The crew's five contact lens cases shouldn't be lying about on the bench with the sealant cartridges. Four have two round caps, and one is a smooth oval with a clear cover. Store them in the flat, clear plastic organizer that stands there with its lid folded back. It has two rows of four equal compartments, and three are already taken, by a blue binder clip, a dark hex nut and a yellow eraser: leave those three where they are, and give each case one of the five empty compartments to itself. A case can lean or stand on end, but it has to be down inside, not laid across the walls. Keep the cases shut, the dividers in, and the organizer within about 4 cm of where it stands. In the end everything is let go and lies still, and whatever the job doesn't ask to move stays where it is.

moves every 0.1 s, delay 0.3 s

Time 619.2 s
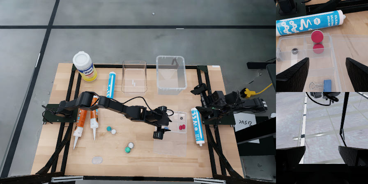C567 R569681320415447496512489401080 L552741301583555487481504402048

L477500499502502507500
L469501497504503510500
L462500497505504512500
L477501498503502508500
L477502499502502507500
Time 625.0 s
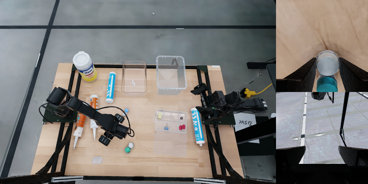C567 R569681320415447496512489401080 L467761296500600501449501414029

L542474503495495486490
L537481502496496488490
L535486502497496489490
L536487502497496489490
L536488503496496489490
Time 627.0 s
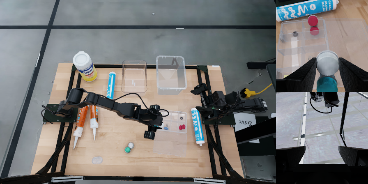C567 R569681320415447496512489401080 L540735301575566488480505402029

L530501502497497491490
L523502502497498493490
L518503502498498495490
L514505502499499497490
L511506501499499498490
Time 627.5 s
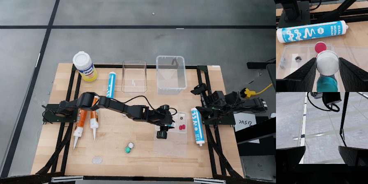C567 R569681320415447496512489401080 L558736302585551490487502401029

L509505502
L508504500500499498490
L507502501
L505503501
L504503499499500499490
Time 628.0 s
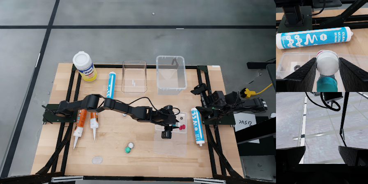C567 R569681320415447496512489401080 L564738303588547490489501401029

L504503501
L505503499
L504502500
hold
hold
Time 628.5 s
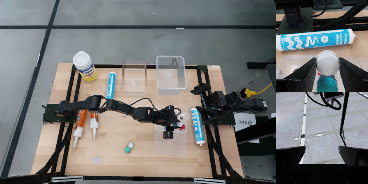C567 R569681320415447496512489401080 L566740303589545491490500401029

hold
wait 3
L499510500
L499519500
L498525500
L498525500
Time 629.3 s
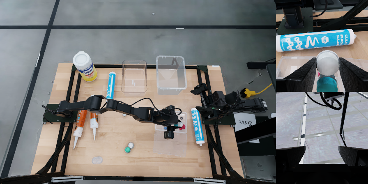C567 R569681320415447496512489401080 L567740303589545491489500401029

L499517499
L499512500
L500506500500500499514
L500502499500500499511
L500501500500500500509
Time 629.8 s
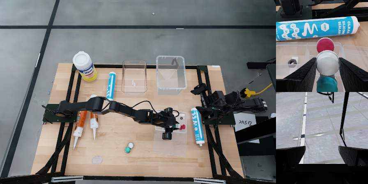C567 R569681320415447496512489401080 L566750303589545491489500401029

hold
hold
hold
L495493501501501500500
L491486503502503501500
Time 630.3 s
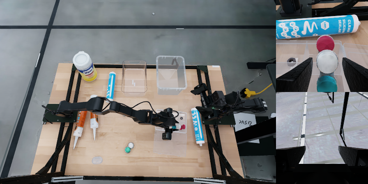C567 R569681320415447496512489401080 L566751303589544491490500401039

L483482503506509503500
L477485503510514506500
L474488505512515506506
L472491505512515506506
L471494505511516506500
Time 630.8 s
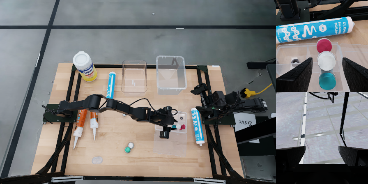C567 R569681320415447496512489401080 L563746303588546487484503401039

L471495506511516506500
L470498507511516507500
L470499507512515507500
L470499506512516506500
L470501506511516506500
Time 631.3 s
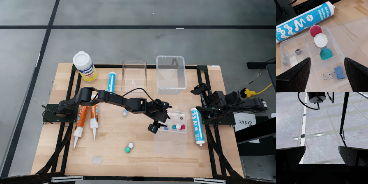C567 R569681320415447496512489401080 L549741306577558474456518412044

L470501506511516506500
L470503507511515507500
L470502507511516506500
L470503506511516506500
L471503507511516506500
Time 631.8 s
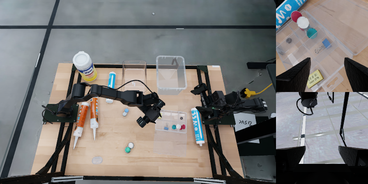C567 R569681320415447496512489401080 L533740311559573466430527434044

L471505508512515506500
L471505507512515506500
L470506508512516506500
L470506507511516507500
L471506508511516506500
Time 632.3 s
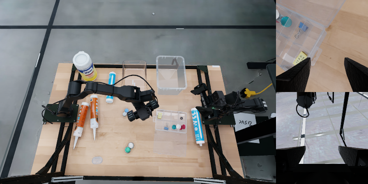C567 R569681320415447496512489401080 L518741314542585467412528462044

L471507507511516506500
L471508508512515506500
L471509507512516506500
L471510507511516507500
L473511508511516506500
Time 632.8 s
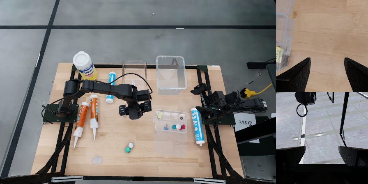C567 R569681320415447496512489401080 L505743318525593473403524491044

L473511508512516506500
L476513506511514506500
L480513506509512505500
L484510504507510504500
L491506503504505502500
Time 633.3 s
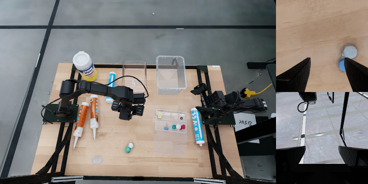C567 R569681320415447496512489401080 L490748322508599488404511525044

L495506501503503501500
L495508501502503501500
L494508501502503502500
L495507501502503502500
L496506501
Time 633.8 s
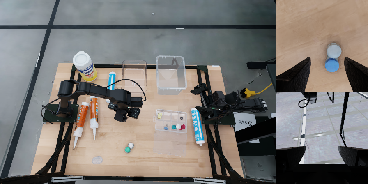C567 R569681320415447496512489401080 L485752323503600495407504537044

L497506501502502501500
L497505502
L497504501501502501500
L497505501501502501500
L498503500
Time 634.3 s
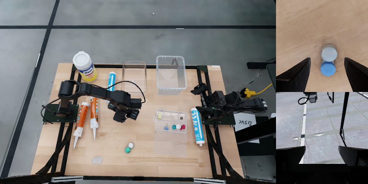C567 R569681320415447496512489401080 L483755324501600499409501541044

L498502500
hold
hold
hold
hold
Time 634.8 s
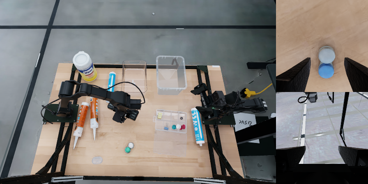C567 R569681320415447496512489401080 L482757324500600500410500543044

hold
L501506501
L502513502500501500500
L502515502
L500513501
L500508500
L500506500
L501503500500500499460
L500501500500500500460
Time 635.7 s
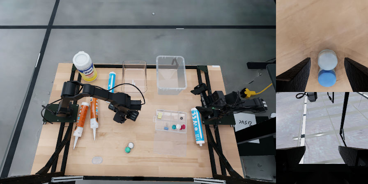C567 R569681320415447496512489401080 L482762325500600500410500544044

L499500500500500500469
L500500499500500500475
L500500500500500500475
L500500500500500500475
L502492500499499499490
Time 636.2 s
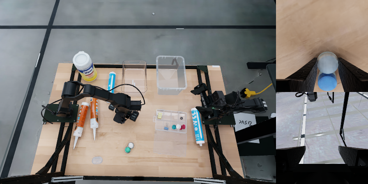C567 R569681320415447496512489401080 L482763325500600500410500544026

L505483499498497499490
L510477499494491497490
L515475498490486495490
L521477498488484493490
L523479499489484494490
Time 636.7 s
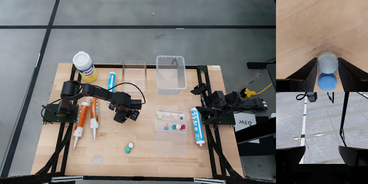C567 R569681320415447496512489401080 L484759325501600498409502541026

L524481498489484494490
L525483498488484494490
L526485498488484494490
L527485497488484494490
L528486497488484494490
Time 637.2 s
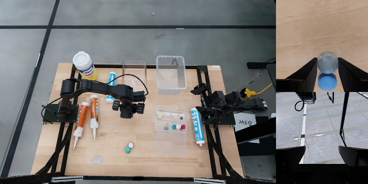C567 R569681320415447496512489401080 L494749323514597482402517514026

L529487498488484494490
L529488498488484494490
L529489498488484494490
L529489498489484494490
L529490498489484494490
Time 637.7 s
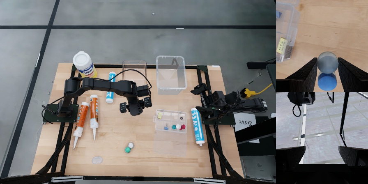C567 R569681320415447496512489401080 L508743322531590470405526481026

L530490498488484493490
L531491498488484493490
L530493498488485494490
L530492499489485494490
L530493499489484494490
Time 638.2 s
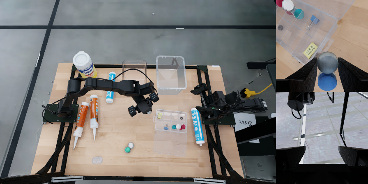C567 R569681320415447496512489401080 L522739321548581466417529453026

L531492499488484494490
L530494499488484494490
L531495499488484494490
L531496499488484494490
L531497500488484494490
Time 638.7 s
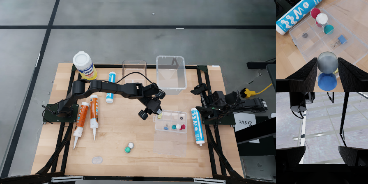C567 R569681320415447496512489401080 L538736320567567468439524425026

L530498499489484493490
L530500499489484494490
L528501499489485494490
L524503500491488495490
L519502501493490496490
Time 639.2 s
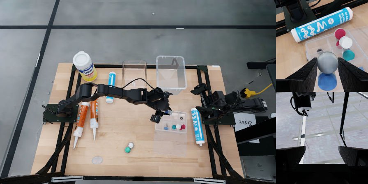C567 R569681320415447496512489401080 L554735320581554478465514407026

L510502499496495498490
L506504500497497499490
L506507500497497499490
L507506500498497498490
L506506500498497499490
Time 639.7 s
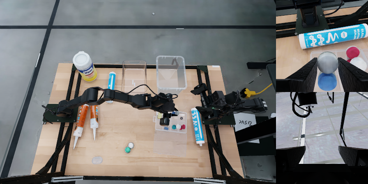C567 R569681320415447496512489401080 L563737320587547487483504402026

L504504500
L503504500499498499490
L503504501
L504503501498498499490
L504503500
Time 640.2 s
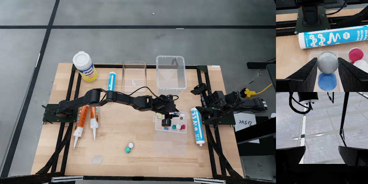C567 R569681320415447496512489401080 L565740319588545489486502401026

L502501500
hold
hold
hold
hold
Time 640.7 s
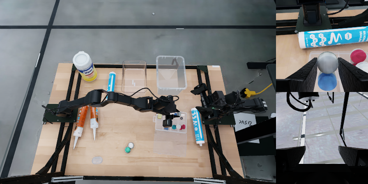C567 R569681320415447496512489401080 L567742319589544490489500401026

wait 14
L500509501
L499519500
L499523500
L499522501
L499515501
L499511500
L500506500500499500514
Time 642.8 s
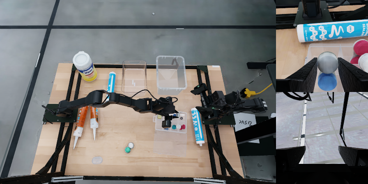C567 R569681320415447496512489401080 L566748320589544490489500401026

L500503499500500500511
L500499499500500500509
hold
hold
hold
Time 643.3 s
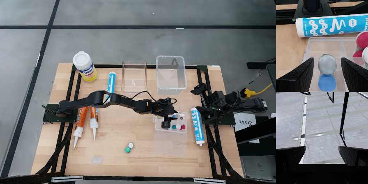C567 R569681320415447496512489401080 L566752320589544491490500401036

L495494498499499501500
L489488496
L479486490496494507500
L471489486494490512500
L480494490496493509500
L480496489496493509520
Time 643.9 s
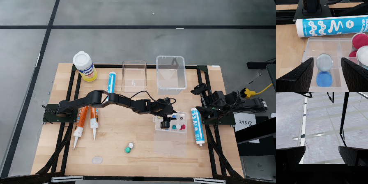C567 R569681320415447496512489401080 L563749318588546492491499400036

L474497487495490512520
L480498490496492509512
L480498488495492508500
L474499487494490511500
L479498488496492509500
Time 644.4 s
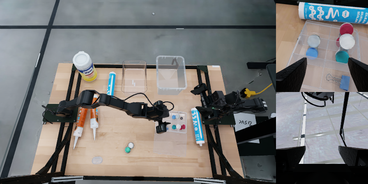C567 R569681320415447496512489401080 L551744312579561501508491401054

L479500487496493509500
L474499485495490511500
L480499488496492508500
L480500486495492508500
L475501486495490511500
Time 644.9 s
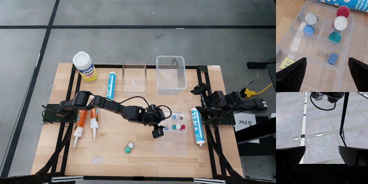C567 R569681320415447496512489401080 L540744306568573507523487404055

L480500487496493509500
L479501487496493509500
L475502484494490511500
L480502487495492508500
L478504487496492509500
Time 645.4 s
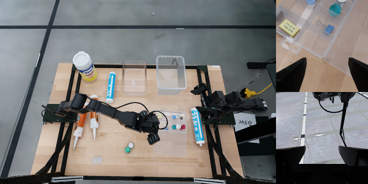C567 R569681320415447496512489401080 L529743299554583510539486409055

L475505484495491511500
L481502487496492509500
L479505486496492510500
L475506484494490511500
L480504487495493508500
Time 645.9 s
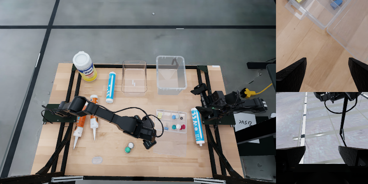C567 R569681320415447496512489401080 L518744293540591512554487417055

L479508486495493509500
L476508484495490511500
L481506487496492509500
L483508489496493508500
L484510488496494508500
